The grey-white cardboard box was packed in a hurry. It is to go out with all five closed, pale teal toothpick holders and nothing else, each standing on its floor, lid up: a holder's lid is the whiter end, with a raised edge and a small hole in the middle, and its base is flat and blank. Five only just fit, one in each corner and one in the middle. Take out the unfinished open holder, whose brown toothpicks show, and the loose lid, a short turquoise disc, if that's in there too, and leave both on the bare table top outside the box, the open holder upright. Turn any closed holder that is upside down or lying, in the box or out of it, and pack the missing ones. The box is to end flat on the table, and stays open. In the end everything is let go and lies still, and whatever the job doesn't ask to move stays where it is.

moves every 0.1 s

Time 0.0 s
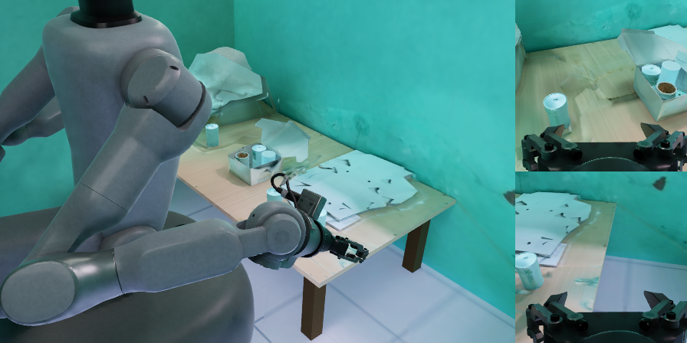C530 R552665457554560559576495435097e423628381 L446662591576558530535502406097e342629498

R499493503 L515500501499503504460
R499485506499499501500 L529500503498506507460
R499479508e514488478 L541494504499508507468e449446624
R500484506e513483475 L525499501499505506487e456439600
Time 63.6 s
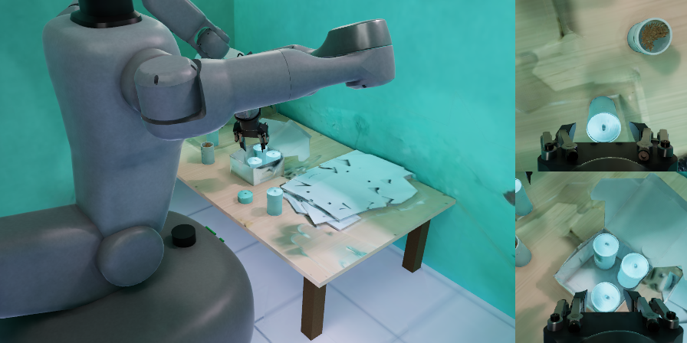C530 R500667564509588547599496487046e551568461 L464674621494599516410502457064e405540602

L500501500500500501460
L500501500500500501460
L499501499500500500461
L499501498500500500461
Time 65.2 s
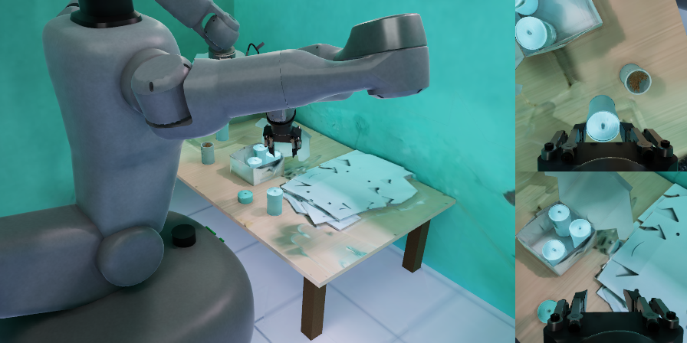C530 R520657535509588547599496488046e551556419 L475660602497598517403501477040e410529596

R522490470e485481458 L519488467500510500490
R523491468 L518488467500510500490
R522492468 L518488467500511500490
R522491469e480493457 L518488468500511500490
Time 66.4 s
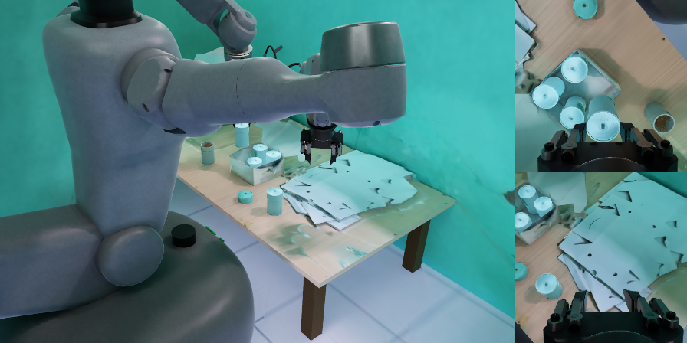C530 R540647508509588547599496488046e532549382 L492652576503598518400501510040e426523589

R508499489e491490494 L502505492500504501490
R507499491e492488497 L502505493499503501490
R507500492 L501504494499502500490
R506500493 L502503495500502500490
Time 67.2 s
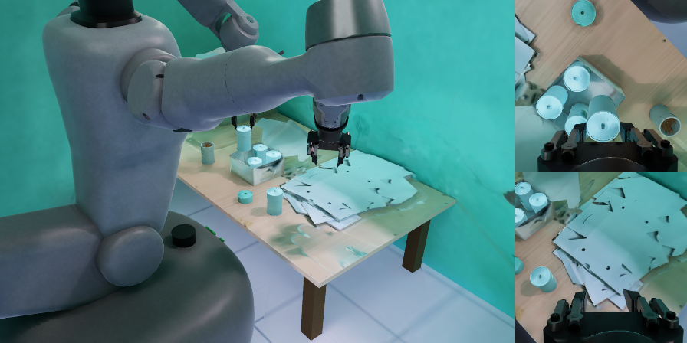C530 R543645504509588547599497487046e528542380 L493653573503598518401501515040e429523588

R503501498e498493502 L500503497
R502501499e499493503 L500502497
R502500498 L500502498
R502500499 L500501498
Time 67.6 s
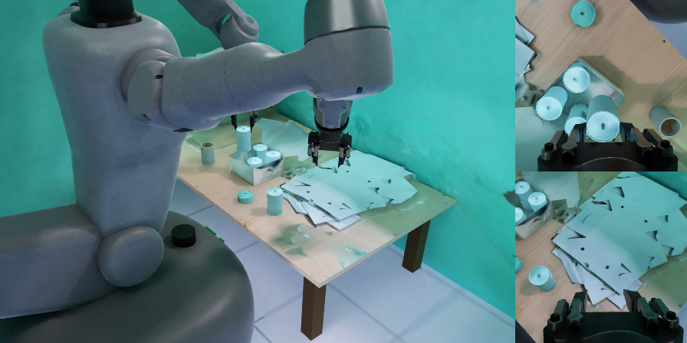C530 R543645503509588547599496487046e527541380 L493654572503598518401500515040e429523588

R502500499 L500502498
R502500499 L500502498
R502500499 L500501498
R502500499 L500501498
R502500499 L500502498
L500502498
L500501498
L500501498
L500502498
L501506496
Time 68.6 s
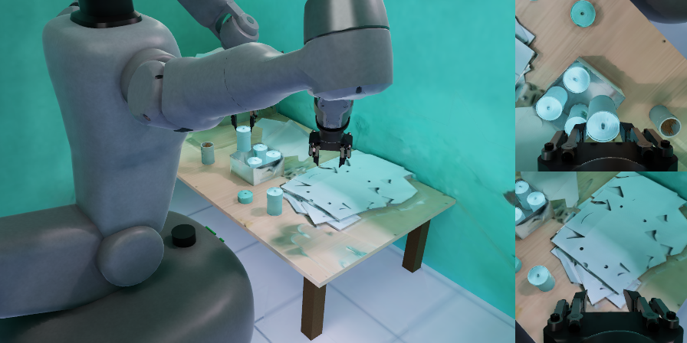C530 R544645503509588547599496487046e527540380 L493654572503598518401500515040e429523588

L501511495
L500515495
L500517497
L499521498
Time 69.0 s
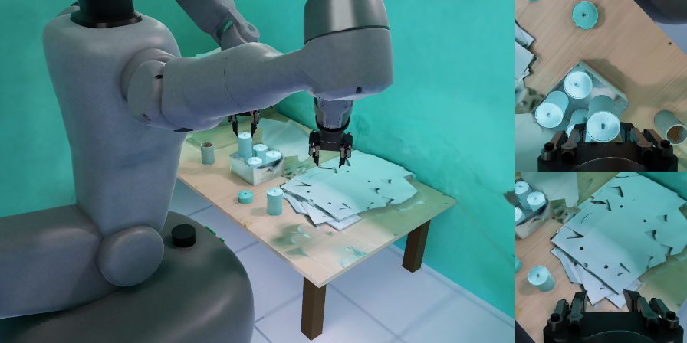C530 R544645503509588547599496487046e527540380 L494659571504598518401501516040e433526589

L497524499
L496526499
L496523499
L496519499
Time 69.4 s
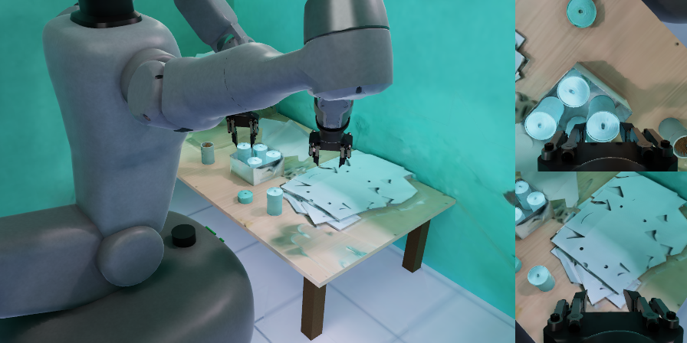C530 R544645503509588547599496487046e527540380 L493667571504598518401501516040e437531590

L496516499
L496514499
L496511499
L497508499e505500497
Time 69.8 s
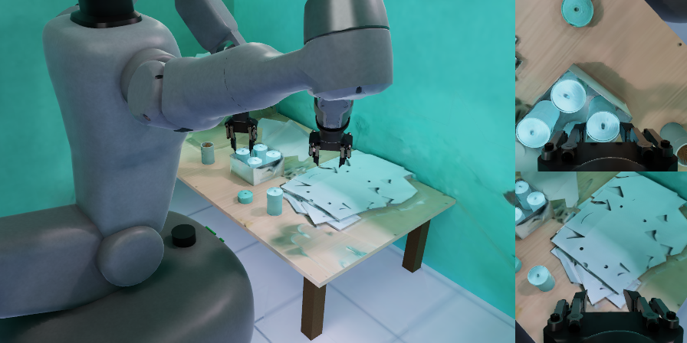C530 R544645503509588547599496487046e527540380 L492672571504598518401501516040e439533591

L495506499e504497496
L493503499
L494501499
L497502499
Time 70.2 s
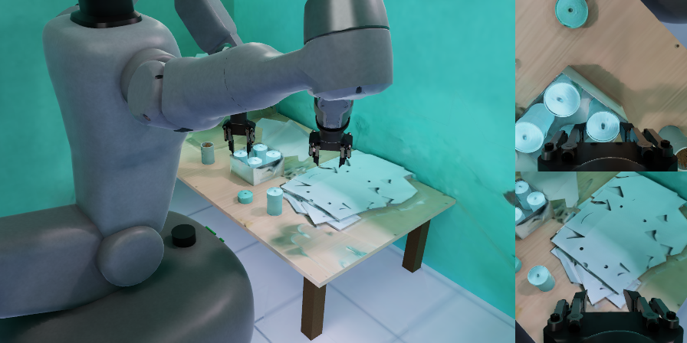C530 R544645503509588547599496487046e527540380 L490673571503598517401500516040e440533590

L498504500
L498503500
L498503500
L498503500
L498503500
L498503500
L498503500
L498503500
L498503500
L498503500500500500514
L498503500500500500506
L498503500
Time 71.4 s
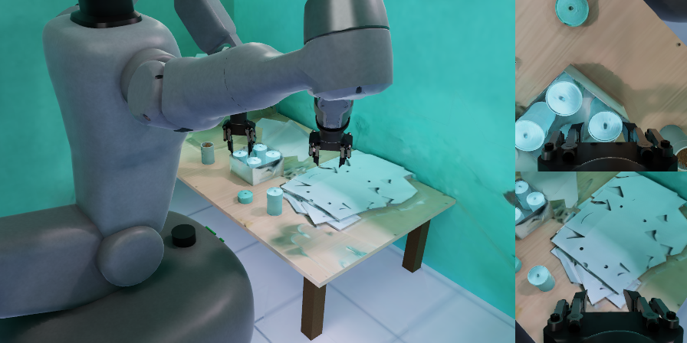C530 R544645503509588547599496487046e527540380 L491673572504598518401501516046e439533590

L497502498
L498502498
L498502498
L498488498
L499474498
L507469490499503499500
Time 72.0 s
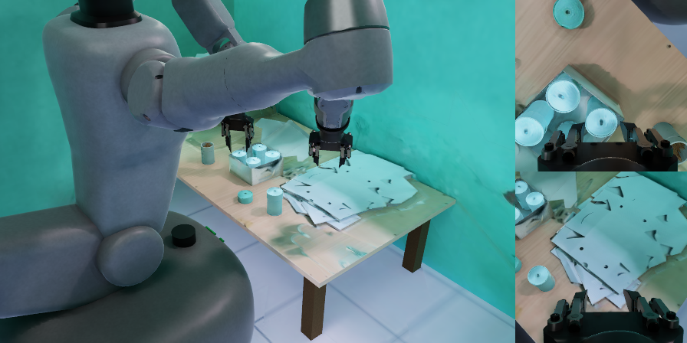C530 R544645503509588547599496487046e527540380 L490668571503598517401500516046e437530589

L512473480498505499500
L514483471497507500500
L517489467497508500500
L517493468497507500500
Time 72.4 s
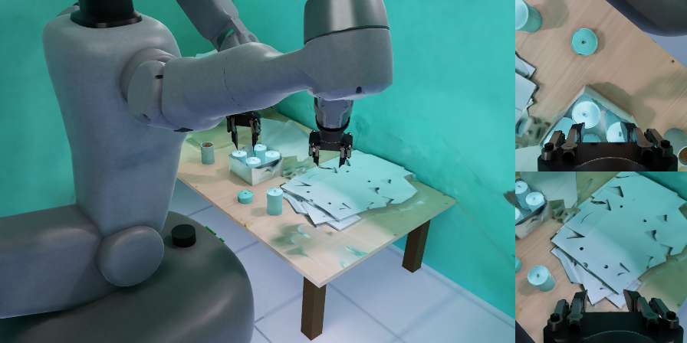C530 R544645503509588547599496487046e527540380 L495662560504599513403501525046e440527586

L516496468497507501500
L515498466497508501500
L516498464497508501500
L509499477498505501500
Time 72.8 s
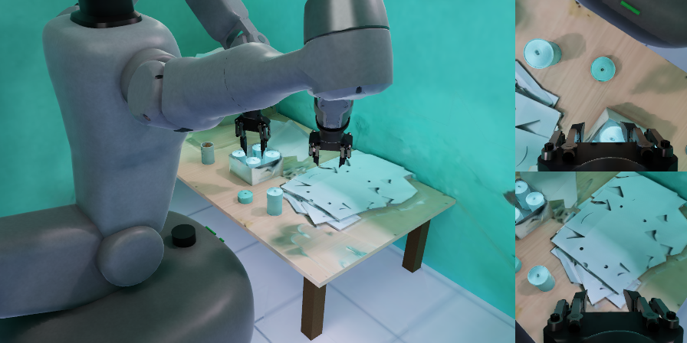C530 R544645503509588547599496487046e527540380 L501661549504599510406501533046e446527582

L510499477498505501500e511511500
L512499470497506501500e514515500
L516498463496508501500
L510498477498505501500
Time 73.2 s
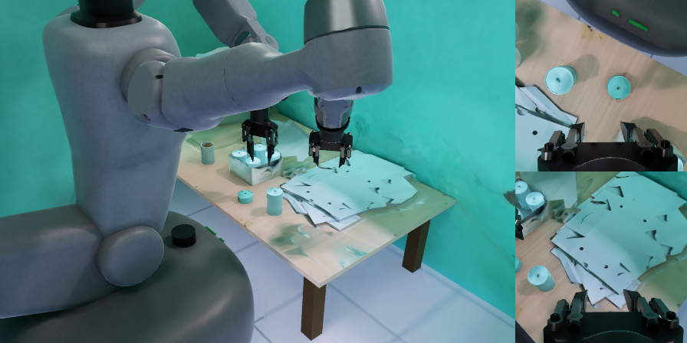C530 R544645503509588547599496487046e527540380 L506660537504600506409501542046e452531581

L511499477498505501500
L511500473498506501500e514517500
L512499471497506501500e515521501
L509500476497504501500
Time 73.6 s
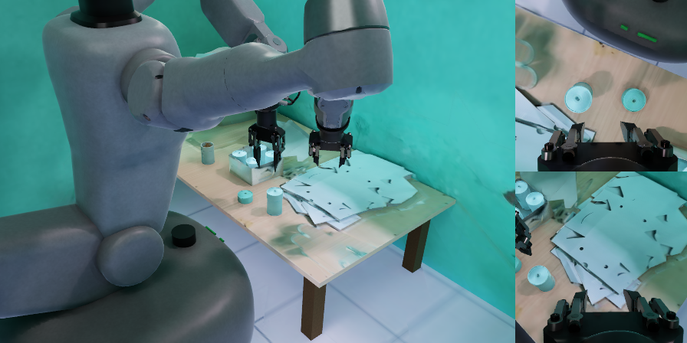C530 R544645503509588547599496487046e527540380 L510660529503600503412501548046e457535580

L509503482498504501500
L505506486498504501500e509518502
L504507489498504501500e507521506
L503506489498503501500
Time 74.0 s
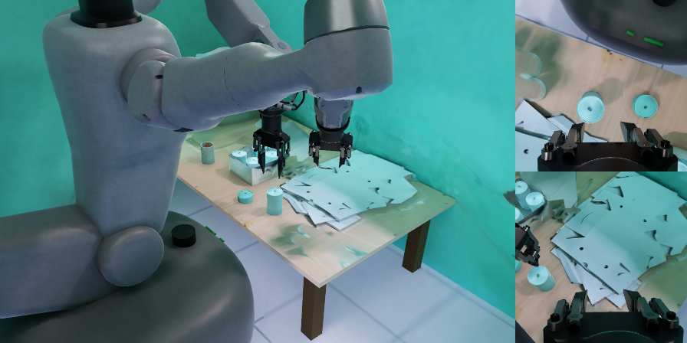C530 R544645503509588547599496487046e527540380 L512661524502600501415501552046e460540580

L503504491
L502503493499502500500
L502503493e503517506
L502504493499502501500e503520507
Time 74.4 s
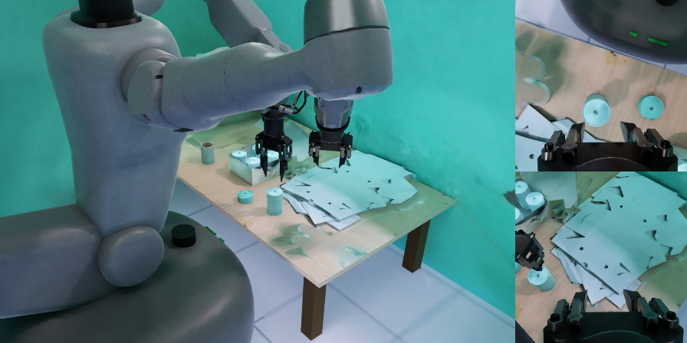C530 R544645503509588547599496487046e527540380 L514663522502600500416501555046e462544580

L501504492498502501500
L502502494
L501501496
L500501497e501508503
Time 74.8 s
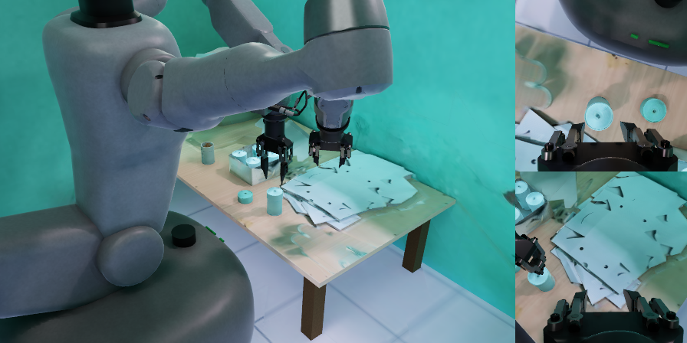C530 R544645503509588547599496487046e527540380 L514664521501600499417501556046e463547581

L500501497e500508503
L499501497
L500500498
hold
hold
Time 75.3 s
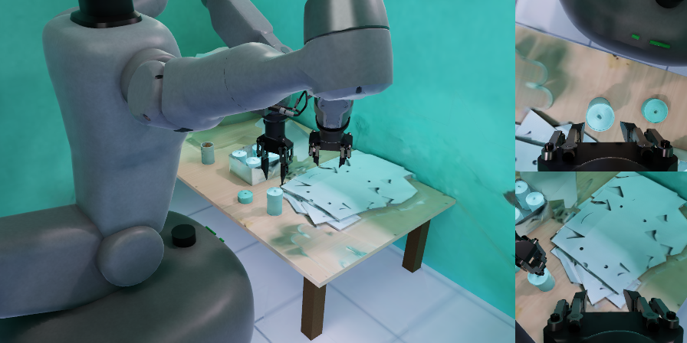C530 R544645503509588547599496487046e527540380 L514664520501600499417502556046e463549581

L500509498500500500524
L501516497500500500524
L500516497500500501517
L500513499e503520504
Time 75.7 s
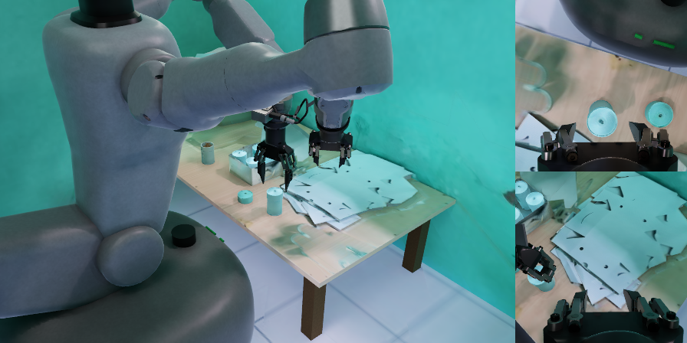C530 R544645503509588547599496487046e527540380 L515668520501600499417501556069e464552581

L500512500e501521506
L498510498
L500507499
L501506499
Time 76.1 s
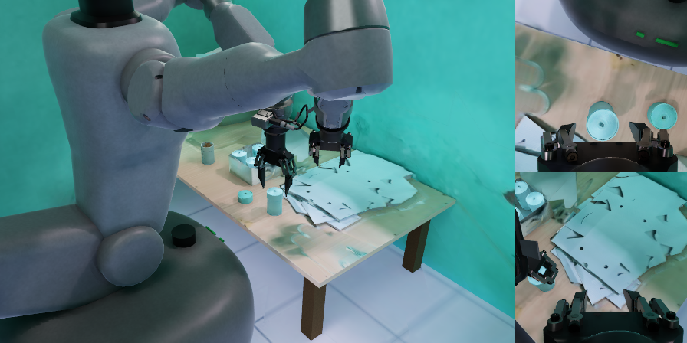C530 R544645503509588547599496487046e527540380 L515672519501600499417501556069e465557582

L500507499e499515504
L500507500e499518505
L499507498
L500504499
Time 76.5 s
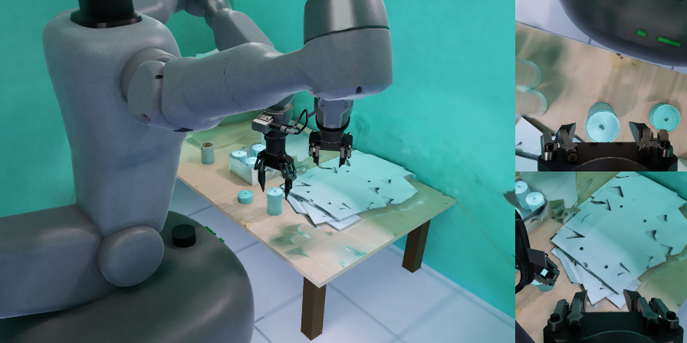C530 R544645503509588547599496487046e527540380 L514674519501600499417501556069e465562583

L500502499
hold
hold
hold
L500501499500500500460
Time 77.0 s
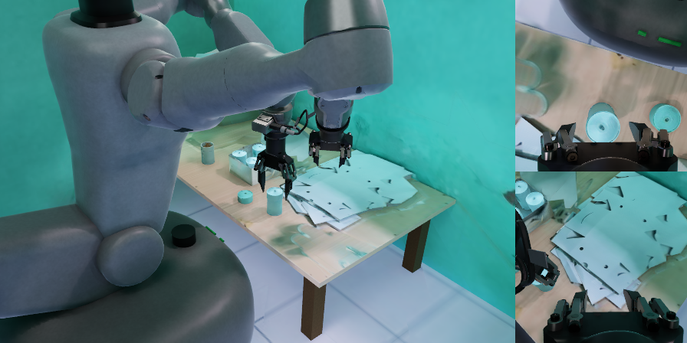C530 R544645503509588547599496487046e527540380 L515675519501600499417501556064e465562583

L500501500500501500460
L500500500500501500460
L500500500500500500461
L500500500500500500461
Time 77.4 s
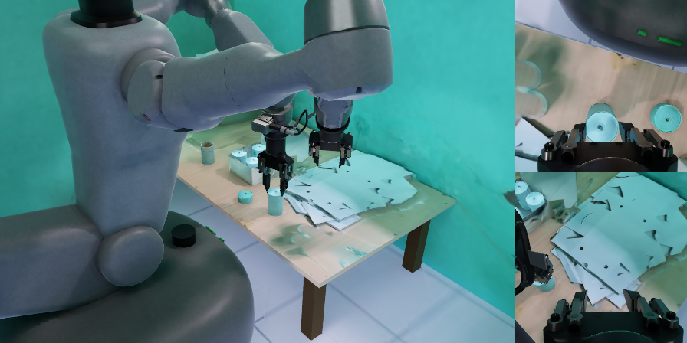C530 R544645503509588547599496487046e527540380 L515675519501600499417501556040e465562583

L500500500500500500461
L500486500
L500471500
L501463507
